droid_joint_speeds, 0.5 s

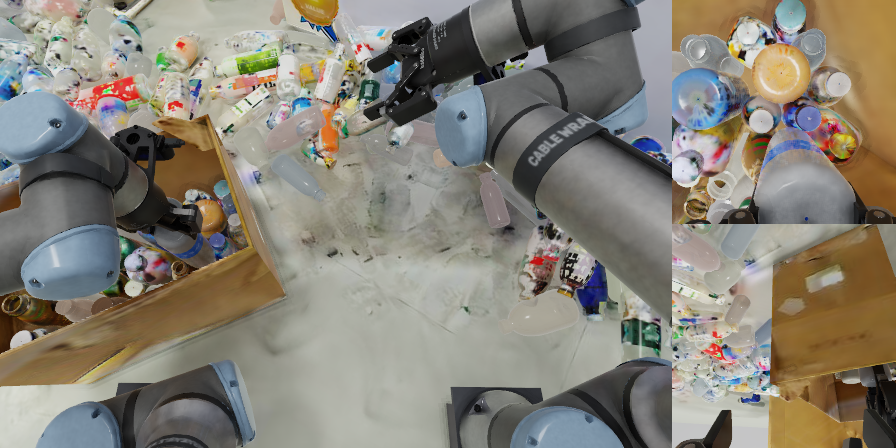R joints -68 -90 -113 -38 133 128, 486 -59 506, 6 76 -64, -100 9 0, 87. L joints -71 -64 -136 -70 87 -340, 319 260 349, 3 -4 -100, -2 -100 4, 55. Camera 87 -17 961, 38 1 -93, 1 -100 0

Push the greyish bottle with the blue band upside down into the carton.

[0.00, 0.00, 0.00, 0.00, 0.00, 0.00, 0.00, 0.00, -0.05, -0.08, 0.13, 0.00, 0.00, 0.83]
